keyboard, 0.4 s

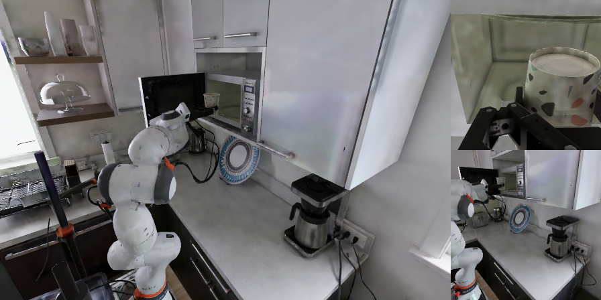R -67 262 1169, 80 -17 58, -58 1 81, 72. Camera 897, 0 40 91, 100 0 0

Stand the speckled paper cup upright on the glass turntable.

> d40 f3 w34 x1
